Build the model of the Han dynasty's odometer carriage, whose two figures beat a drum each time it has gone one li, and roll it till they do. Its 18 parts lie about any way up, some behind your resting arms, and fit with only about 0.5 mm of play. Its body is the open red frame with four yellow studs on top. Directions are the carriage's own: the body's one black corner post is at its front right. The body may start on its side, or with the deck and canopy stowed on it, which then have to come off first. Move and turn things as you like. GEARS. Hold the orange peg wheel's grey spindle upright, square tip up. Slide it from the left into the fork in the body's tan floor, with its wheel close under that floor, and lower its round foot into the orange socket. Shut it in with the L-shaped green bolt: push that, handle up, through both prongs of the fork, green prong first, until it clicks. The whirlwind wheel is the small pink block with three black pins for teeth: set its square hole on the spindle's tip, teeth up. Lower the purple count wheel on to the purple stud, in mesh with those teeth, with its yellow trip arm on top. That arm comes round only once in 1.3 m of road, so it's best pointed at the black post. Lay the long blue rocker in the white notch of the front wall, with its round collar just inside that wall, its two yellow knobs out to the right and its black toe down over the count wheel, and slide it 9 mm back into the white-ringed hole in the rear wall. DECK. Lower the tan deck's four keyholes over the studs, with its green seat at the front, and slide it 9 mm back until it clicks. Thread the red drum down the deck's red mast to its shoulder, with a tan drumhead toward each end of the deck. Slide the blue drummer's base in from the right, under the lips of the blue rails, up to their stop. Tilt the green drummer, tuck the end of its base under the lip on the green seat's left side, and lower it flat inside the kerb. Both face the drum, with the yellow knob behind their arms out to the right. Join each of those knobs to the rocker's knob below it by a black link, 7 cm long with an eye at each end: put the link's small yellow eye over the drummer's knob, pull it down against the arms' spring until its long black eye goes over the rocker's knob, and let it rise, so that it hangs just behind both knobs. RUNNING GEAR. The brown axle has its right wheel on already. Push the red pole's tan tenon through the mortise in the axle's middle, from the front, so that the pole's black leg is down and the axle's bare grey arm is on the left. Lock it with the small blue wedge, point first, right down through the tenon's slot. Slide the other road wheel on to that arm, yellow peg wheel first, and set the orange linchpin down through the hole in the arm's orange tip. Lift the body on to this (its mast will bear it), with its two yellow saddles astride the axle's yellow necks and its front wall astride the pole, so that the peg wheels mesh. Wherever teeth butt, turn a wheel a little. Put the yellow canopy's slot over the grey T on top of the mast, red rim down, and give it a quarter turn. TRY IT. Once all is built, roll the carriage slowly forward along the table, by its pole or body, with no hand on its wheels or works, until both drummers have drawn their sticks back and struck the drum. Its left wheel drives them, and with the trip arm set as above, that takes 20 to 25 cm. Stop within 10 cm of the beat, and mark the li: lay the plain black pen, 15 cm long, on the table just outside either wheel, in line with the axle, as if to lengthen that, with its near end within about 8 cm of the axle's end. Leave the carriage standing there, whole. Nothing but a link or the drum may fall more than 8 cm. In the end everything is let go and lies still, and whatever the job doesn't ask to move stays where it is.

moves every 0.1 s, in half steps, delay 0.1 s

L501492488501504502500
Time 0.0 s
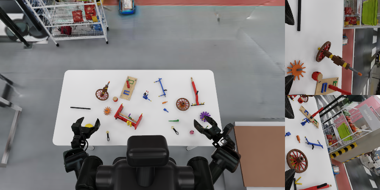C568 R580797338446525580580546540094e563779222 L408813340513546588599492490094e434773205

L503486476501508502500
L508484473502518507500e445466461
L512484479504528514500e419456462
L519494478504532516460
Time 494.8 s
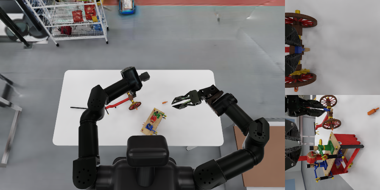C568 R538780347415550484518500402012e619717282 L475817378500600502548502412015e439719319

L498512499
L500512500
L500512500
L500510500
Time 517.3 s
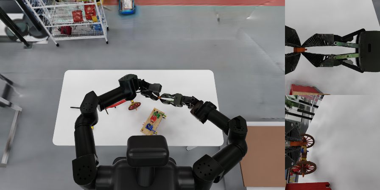C568 R522814373418549529475515404010e608735290 L521812373555584499476514404009e428730316

L498500499500500500492
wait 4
R500502500500500500514
R500502500500500500509
R500500500500500500507
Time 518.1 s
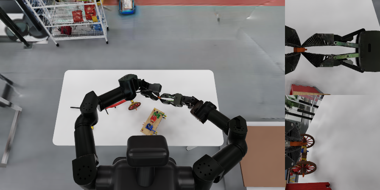C568 R522814373418549529475515404013e608735290 L521812372555584499476514404009e428730316

hold
hold
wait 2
R507498498
R514494496
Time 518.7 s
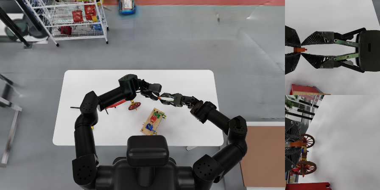C568 R522814373418549529475515404017e609735290 L521812372554584499475514404009e428730316

R521490493
R521486492
R524482490
R527480491
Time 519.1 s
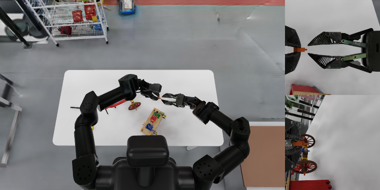C568 R526812371418550529475515404017e611734287 L521812372554584499475514404009e428730316

R532478490
R534478489
R521486493
R507494498
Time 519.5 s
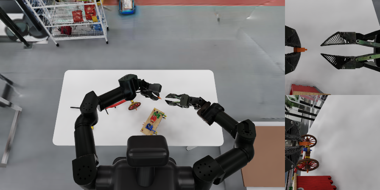C568 R532808369418550529475515404017e614731284 L521812372554584499475514404009e428730316

hold
hold
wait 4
R517492492 L492482498501502502492
R534482485 L484464498505506506492
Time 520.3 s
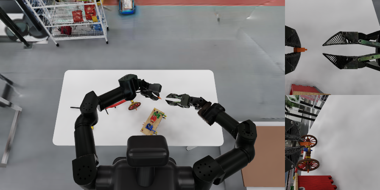C568 R533808369418549529475515404017e616730283 L521812372554584498475514404009e428729316

R551480475 L475458493507512510492
R556478466 L468466487510516515492
R549484468 L474478488508514515492
R547488466 L475484486508514515492
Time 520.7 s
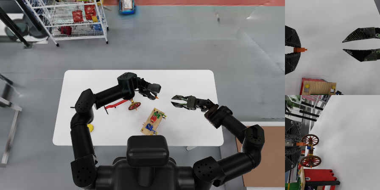C568 R542803364418549529475516404017e620726276 L516805370547588498467516407009e424723317

R550486458 L470490483510516517492
R558490458 L468490482510518517492
R555494453 L464492479512520518492
R554496449 L457496475515522521492e480478496
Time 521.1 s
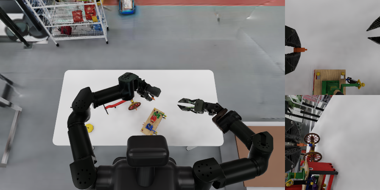C568 R552799356418549530475516405017e624722269 L509803367537593499454517413009e422717317

R538502463 L472498482508516515492
R515510475 L473502478508516517492
R500514477 L460504478512522522492
R502514484 L454506470514526525492
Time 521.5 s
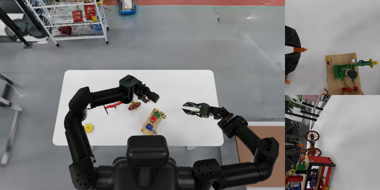C568 R558799350418549530475516404017e626720263 L502803363524597503441517421009e419713317

R502510492 L452508472514526525492
R501506496 L454514472514526525492
R501506496 L453516474514526525492
R501506498 L453520474513524527492
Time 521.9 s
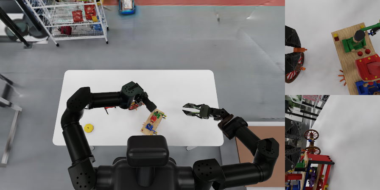C568 R558800349418549529475516404017e627720262 L491806357506599511423511437009e417708316

R501504498 L458522480512522524492e500494500
L475516485508516515492e498502499
L482518489505512510492
L481518493505510510492
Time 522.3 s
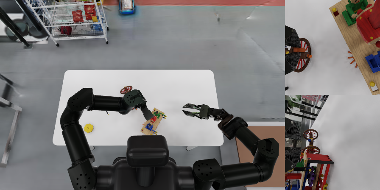C568 R558800349418549529475516404017e627720262 L485809355495598518416505447010e417706316

L483518495505510510492
L491512495504508507492
L494510498503506505492
L498510501
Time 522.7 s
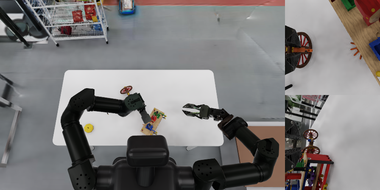C568 R558800349418549529475516404017e627720262 L482812354491598520413502451010e418706316

L497512503
L497514503501502502492
L498516501
L500510500
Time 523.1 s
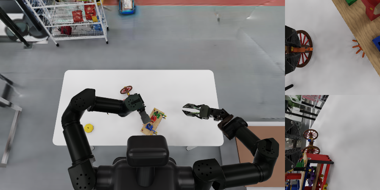C568 R558800349418549529475516404017e627720262 L481814355490597521412501452010e418707317

L502504501
hold
hold
hold
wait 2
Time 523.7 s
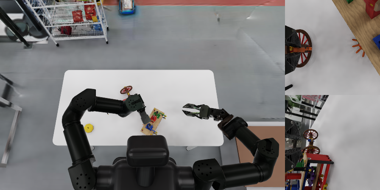C568 R558800349418549529475516404017e627720262 L481815355490597521412501452010e419707317

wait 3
L502498501502502501492
L504498501
hold
hold
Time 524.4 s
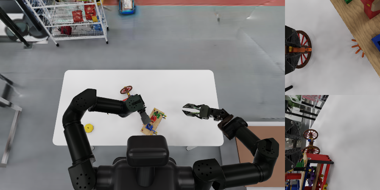C568 R558800349418549529475516404017e627720262 L481815355490597522412501453010e419707317

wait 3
L499498502
hold
L500502500
L498504499
L496504499
L498504499
L499504502
L501504502
L504504501
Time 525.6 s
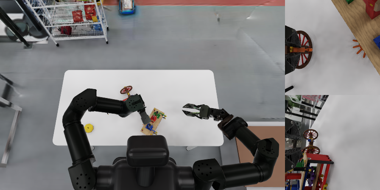C568 R558800349418549529475516404017e627720262 L481815355490597522412501453010e419707317

L505506497
L504504495
L502504494
L499504496
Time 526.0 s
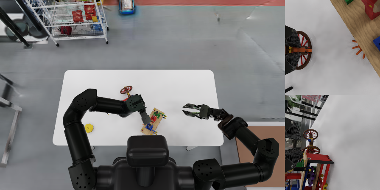C568 R558800349418549529475516404017e627720262 L482815355490597522412501453010e420708317

L497504497
L494504498
L496504501
L497504503
L499506504
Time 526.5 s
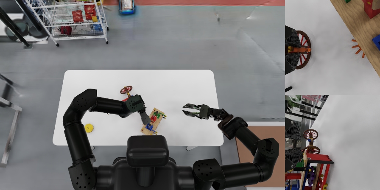C568 R558800349418549529475516404017e627720262 L481816355490597522412501453010e420708317

L501506502
L502504499
L501504496
L499504496
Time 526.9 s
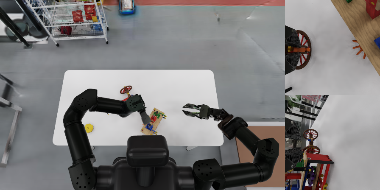C568 R558800349418549529475516404017e627720262 L482816356490597522412501453010e420708317

L499504496
hold
hold
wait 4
L500504500499500498492
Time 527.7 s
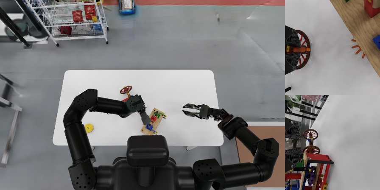C568 R558800349418549529475516404017e627720262 L482817355490597522412501453010e420709317

L500506500
L499508502
L501510502499498498492
L501510502
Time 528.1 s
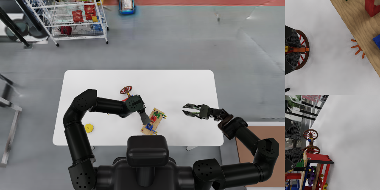C568 R558800349418549529475516404017e627720262 L482818355491597522412502453010e420709317

L500508500496498499492
L500504500
hold
hold
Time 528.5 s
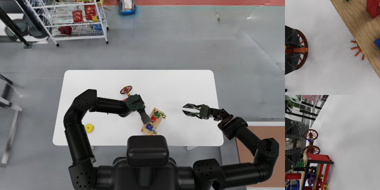C568 R558800349418549529475516404017e627720262 L482819355492598520412503452010e420710317

hold
L498502499500500500514
L500502500500500500511
L500502500500500500509
hold
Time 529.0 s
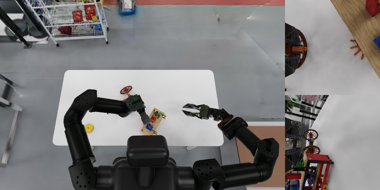C568 R558800349418549529475516404017e627720262 L482820355492598520412502452018e420711317

hold
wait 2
L502490499
L503480497
L502470494
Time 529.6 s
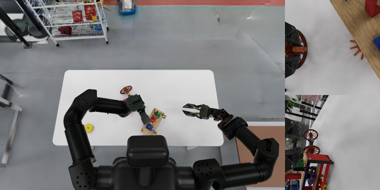C568 R558800349418549529475516404017e627720262 L482819355492598520412502452019e419710317

L501464496
L502456492
L504450493
L504468495
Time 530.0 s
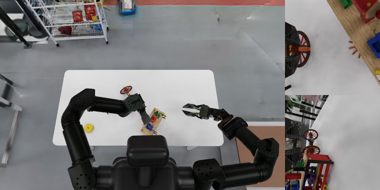C568 R558800349418549529475516404017e627720262 L483812353492598520412502452019e418706316

L500488500
hold
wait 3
L502480494498502499500
L507458491498504499500
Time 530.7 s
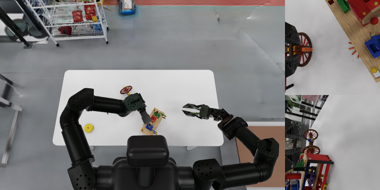C568 R558800349418549529475516404017e627720262 L483808352492598520412502452019e417704316

L520432487494516500500
L530418482487528501500
L538414484486532498506
L539420488486532498506
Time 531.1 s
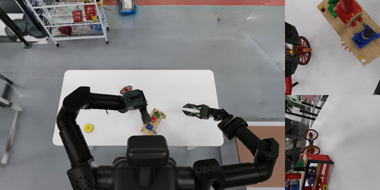C568 R558800349418549529475516404017e627720262 L487796348493599513406498465020e417698315

L540428484485532500505
L544432486485532500500e525494507
L544438486485534500500e531502509
L546444484484534498500
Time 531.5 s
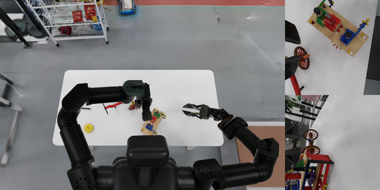C568 R558800349418549529475516404017e627720262 L494782344495600503401495489025e420693315

L544448484484534499500
L542450485485532500500
L542456483485532500500
L542460483484532499500
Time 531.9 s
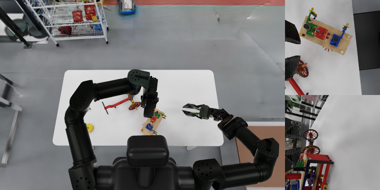C568 R558800349418549529475516404017e627720262 L503770339493599491402495517025e431694318

L540466482484534499500
L538472482484534499500
L534484483485528500500
L527496487488522499500e555500497
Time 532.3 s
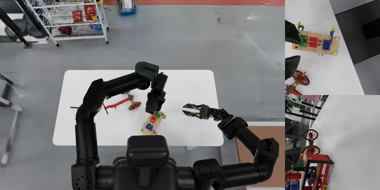C568 R558800349418549529475516404017e627720262 L509764335490598482408497538025e442695319

L517500490492516500500e543490496
L505506497498508501500
L501512496498504499500
L502514494498504499500
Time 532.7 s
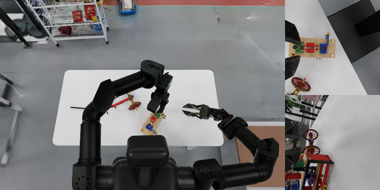C568 R558800349418549529475516404017e627720262 L512765333488597478412500547025e450696319

L502516494498506501500
L504514495
L506508493
L503500497
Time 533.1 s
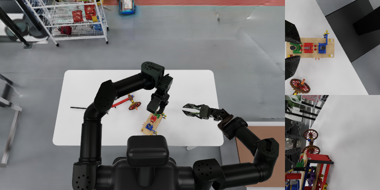C568 R558800349418549529475516404017e627720262 L512767332487597477413500550025e450699319

hold
hold
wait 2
L501516496
L498534493
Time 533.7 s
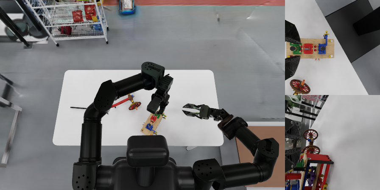C568 R558800349418549529475516404017e627720262 L512768332487597478413500550025e450700319

L497542489
L495540490e498500499
L496534491e500496500
L492518498
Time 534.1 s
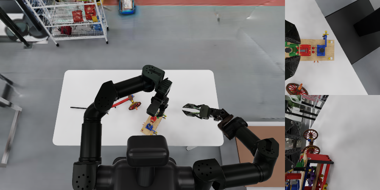C568 R558800349418549529475516404017e627720262 L512775330488597477413501549025e450701319

L497516495
L498518493
L498518493
L497516495
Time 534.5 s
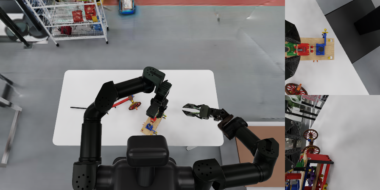C568 R558800349418549529475516404017e627720262 L511779329487597478413500550025e449702320

L497512497
L497512495
L497514495
L497512495
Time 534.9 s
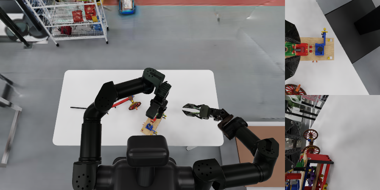C568 R558800349418549529475516404017e627720262 L511781329487597478413500550025e449703320

L499506498498500499475
L500502500498500499475
L500502500498500499483
L500502500500500500489
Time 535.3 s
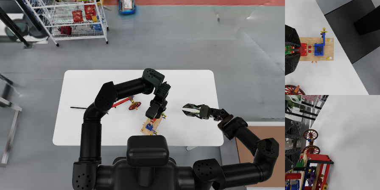C568 R558800349418549529475516404017e627720262 L511782329487596477413501550012e449703320

L501502498500500500489
L501502498500500500489
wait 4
L500496500
L500490500
L498480499
L500472500
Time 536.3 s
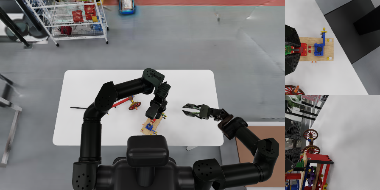C568 R558800349418549529475516404017e627720262 L510781328487596477413500550012e448702320

L499456504501494498490
L498446508501488498490
L494438515501476498490
L489438518502468499490
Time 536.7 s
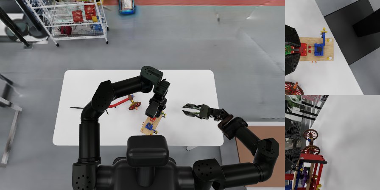C568 R558800349418549529475516404017e627720262 L510774329488596475410501544012e445698319

L484442520502464499490
L482444520501462498490
L482448520500462500490
L479450523502462501490
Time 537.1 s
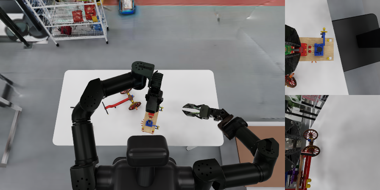C568 R558800349418549529475516404017e627720262 L506764333495596473402500519012e437690318

L479454523502462499490
L479456523501460498490
L479458523501462498490
L479460523502462499490
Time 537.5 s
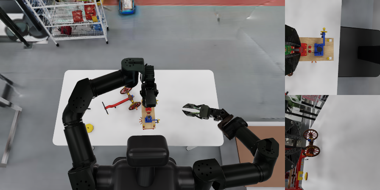C568 R558800349418549529475516404017e627720262 L502756337502596473400500491012e428684315

L477462522502462499490
L477462522501462498490
L476464524500460500490
L478466525502460501490
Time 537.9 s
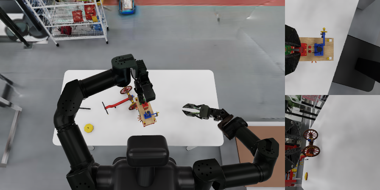C568 R558800349418549529475516404017e627720262 L497750342509596475407500463012e421678311

L476468524502462499490
L476468524502462499490
L476472526502462499490
L476472524502462499490
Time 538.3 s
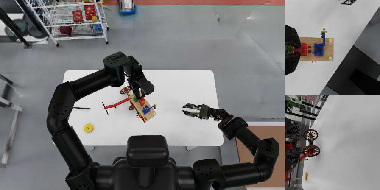C568 R558800349418549529475516404017e627720262 L492746347516597479421499439012e416674307

L474474524501462498490
L476476524501462498490e477496487
L476480526502462499490e479498488
L480480526502462499490
